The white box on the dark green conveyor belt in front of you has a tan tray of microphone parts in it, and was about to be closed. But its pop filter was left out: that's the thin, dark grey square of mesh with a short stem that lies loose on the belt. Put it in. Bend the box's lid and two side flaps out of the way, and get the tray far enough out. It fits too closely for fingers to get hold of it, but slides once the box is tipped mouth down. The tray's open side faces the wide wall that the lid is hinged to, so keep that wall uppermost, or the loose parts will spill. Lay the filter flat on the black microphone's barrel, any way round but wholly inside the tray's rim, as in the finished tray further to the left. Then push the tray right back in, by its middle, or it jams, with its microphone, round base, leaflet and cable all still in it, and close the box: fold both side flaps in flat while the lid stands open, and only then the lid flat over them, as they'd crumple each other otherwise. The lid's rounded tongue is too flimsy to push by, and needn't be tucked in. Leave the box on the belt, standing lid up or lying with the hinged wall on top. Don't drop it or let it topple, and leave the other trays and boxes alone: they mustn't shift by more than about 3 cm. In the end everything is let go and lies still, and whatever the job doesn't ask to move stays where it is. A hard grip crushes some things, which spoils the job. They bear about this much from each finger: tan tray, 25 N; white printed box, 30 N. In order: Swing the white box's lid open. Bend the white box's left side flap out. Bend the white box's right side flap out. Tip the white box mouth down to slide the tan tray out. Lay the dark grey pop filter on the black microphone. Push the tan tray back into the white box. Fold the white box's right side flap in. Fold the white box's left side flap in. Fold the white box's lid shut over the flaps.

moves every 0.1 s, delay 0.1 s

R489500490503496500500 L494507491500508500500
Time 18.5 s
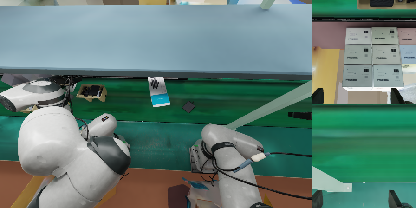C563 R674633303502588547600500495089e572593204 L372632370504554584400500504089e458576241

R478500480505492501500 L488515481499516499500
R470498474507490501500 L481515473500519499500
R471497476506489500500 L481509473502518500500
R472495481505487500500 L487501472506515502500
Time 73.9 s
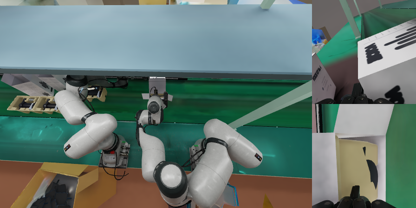C563 R497710381503573568497569427000e516630229 L491712441598521501493538408000e378637348

R501499508 L501501497
R501498508 L501501497
R501498508 L501501497
R501498508 L501501497
R501498508 L501501497
R501498508 L501501497
R501499508 L502501497
R501498508 L502501497
R501498508 L502501497
R501498508 L502501497
R510494497498497500500 L488499500501499500500
R519490487495493499500 L474498503501497500500
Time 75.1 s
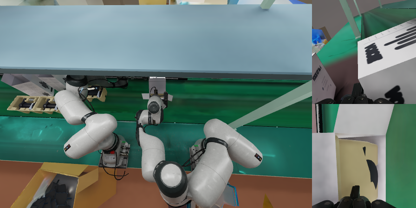C563 R498710381502573568499568427000e517627229 L491712441598521501493538408000e377637347

R527486478493491500500 L463496504502496500500
R523486473492491501500 L463494504503496500500
R525486484494492500500 L477495492502496501500
R529484496494494499500 L485496480501496501500
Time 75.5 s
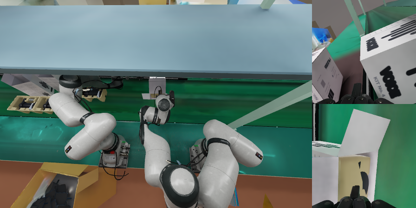C563 R509705373495580560508561421000e520617227 L477710440598521506497540408000e369635341

R529482504494495500500 L493497470501496501500e473495476
R528481504494495500500 L496497469e474499475
R528485509495496500500 L499498469
R528490514496497500500 L499499470
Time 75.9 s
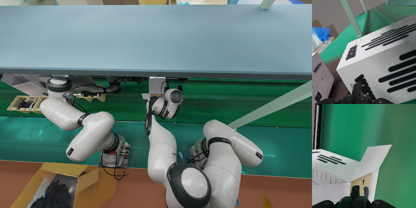C563 R521697375491584554514554417000e521610230 L475709426597521509500541409000e360633333

R524499522 L499498471500498502500
R522505527e481507530 L498498470500497502500e481501475
R513518520e482515525 L498499468499497501500e480506473
R509528513 L497500468
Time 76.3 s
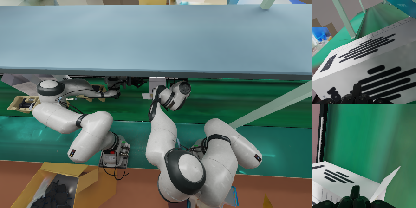C563 R529698383490585552515552416000e517608238 L476708415597522510500541409000e355631325

R503529494 L496502469
R500522482 L498503470499499501500
R496511470 L498504469e489502479
R493505465 L496505468498499500500e488505476
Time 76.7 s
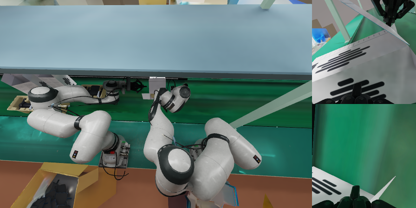C563 R530709379491585552515553416000e515613238 L476708399597522510501540408000e348633314

R484503469501501500500 L495504468
R478504475502502500500 L496505468498500500500
R472507485506505500500 L498505469497500501500
R470508491509508500500 L497506469e493501478
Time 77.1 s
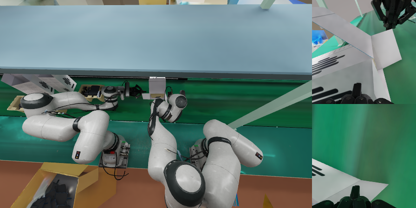C563 R521710369492583555512556418000e521614227 L475709385597521509501537407000e344634305

R470510503512510500500 L497506468498499500500e492505475
R473511514513511500500 L497506467
R482509527509508500500 L507509476498499500500
R487505534505504500500 L518512485
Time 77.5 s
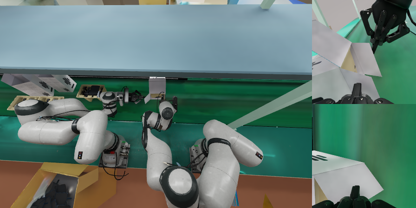C563 R510714372499573569502569427000e519621226 L475710372598519509502535406000e342636299

R494500529 L526511499e505519520
R496500518 L525508506e506522520
R498500505 L519505513
L516506514
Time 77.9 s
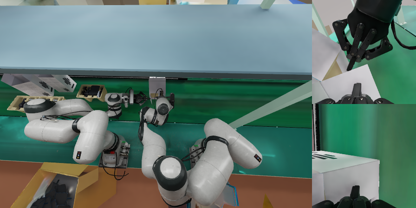C563 R509714380500572569500569428000e515625232 L486711372598520508501535406000e344642304

R501498490 L513505520
R503496479 L511504524
R505494470 L504505515
R506493469e517474483 L499505506
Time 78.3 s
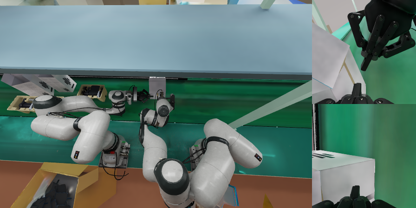C563 R509713374499572570500570428000e518622229 L492712379598520507500535406000e346644310

R506493473498501500500e515469491 L483502499
R505492475497501500500 L469499495
R502490475496500499540 L459496493
R501488473496500499540 L461494493
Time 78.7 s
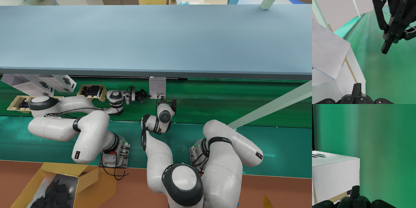C563 R510710365500574567500567426002e524611225 L484711378598520509501535406000e345642307

R501488473495500500540 L476489508
R502487475495500500540 L487484520
R501487475495500500540 L495481529
R500487475495500500540 L497484528
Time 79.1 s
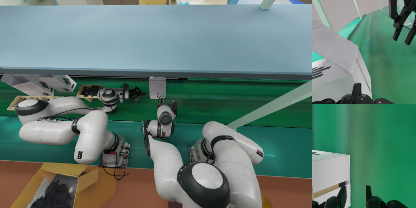C563 R510705353500579561500561421040e534595224 L475703383598520508501535406000e342635300

R501492483497500500540 L498492518
R502493487497501499540 L498493515
R500493489497501499532 L498492515
R500491487497500500523 L498489519
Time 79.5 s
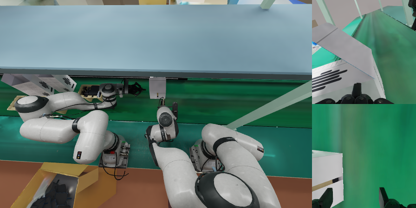C563 R510702347501582557500557418076e543592219 L475698390598520509501535406000e343632303

R501494488499499500514 L499495513
R503498496499500499505e506506490 L502498510
Re500508494 L503498508
L504498508
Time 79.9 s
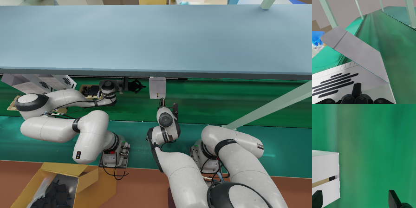C563 R510700344501583556500556417089e547592215 L476695393598521508500535406000e344631306

L504499508
L503499508
L503499508
L503499508
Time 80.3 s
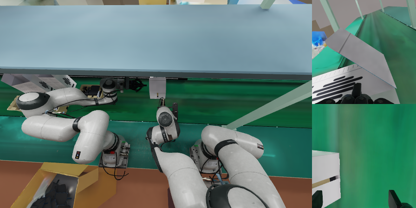C563 R510700344500583556500556417089e547593214 L478693395598521508500535406000e345631308

L502500506
L500501505
L499502503
L499503503
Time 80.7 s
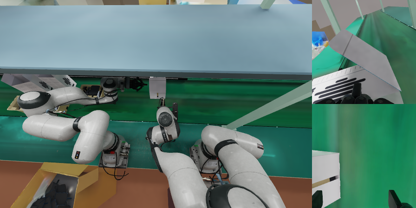C563 R510700344500583556500556417089e547593214 L478693396598521508500535406000e346631309

L499503503
L499503503
L499502501
hold
hold
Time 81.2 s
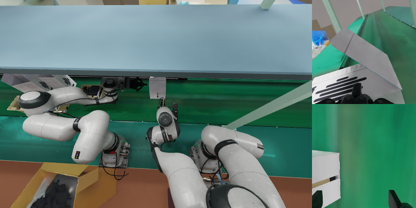C563 R510700344500583556500556417089e547593214 L478693397597521509501534406000e346631310

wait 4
R500498497 L512500500499501500500
R500497495 L523500500498501501500
R500496494 L531501502497501501500
R501495495 L530500503497501501500
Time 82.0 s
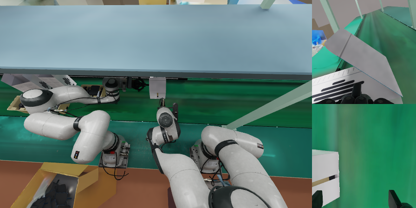C563 R510700342500583556501556417089e549593213 L486694396597522507499532405000e348630313

R501495496 L515489491
R500496495e509510487 L503478480
R500497497e506511489 L495480480
R501496497 L496487477
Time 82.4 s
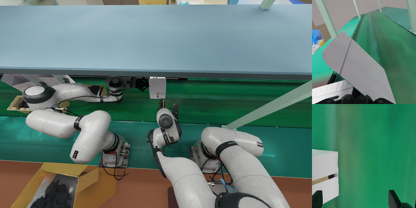C563 R510698341500583556501556417089e552595210 L489688391597523506498531405000e349628315

R501496496 L501491476
R501497497 L503494468
L498498467
L498507469
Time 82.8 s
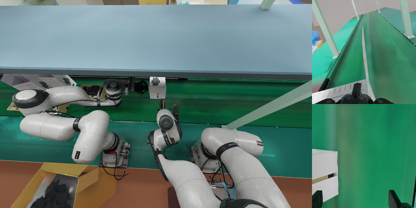C563 R510698339500583556501556417089e554597208 L490686379597523505498530405000e346626308

L500513471
Re500508495 L501520475
Re500509495 L501521479
L500526486
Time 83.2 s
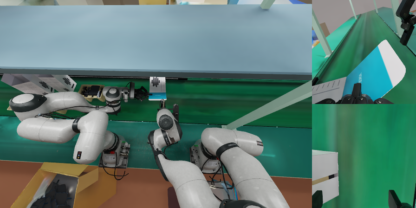C563 R510697340501583556500556417089e554598207 L490694368597523505498530405000e344629303

L500529490
L501531498
L502532503
L502530512
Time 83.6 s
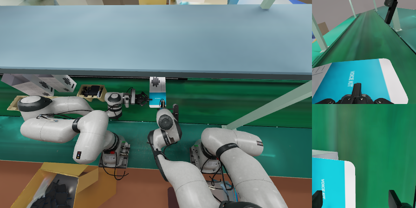C563 R510697340500583556500556417089e554599206 L490707366597523506499530405000e344636305

L501529515
L501524522
Re501507496 L501521525
Re501508495 L502511522
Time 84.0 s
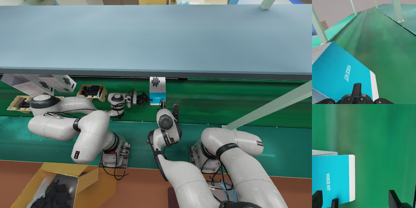C563 R510697340500583556500556417089e554599206 L489716372597523506499531405000e346642310

L501504515
L500499511
L500499513
L501500508
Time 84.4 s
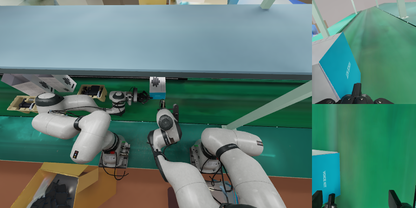C563 R510697340500583556501556417089e554601205 L489719379597523505498531405000e348644314

L502500506
L494494496
L487488487
L479483482
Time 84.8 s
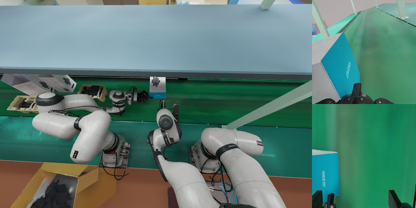C563 R510697340500583556500556417089e554600205 L488717377597523506498531405000e347642311

L476482482
L477484488501500500540
Re501507496 L478484490501500500540
Re501507496 L487489494500500500540
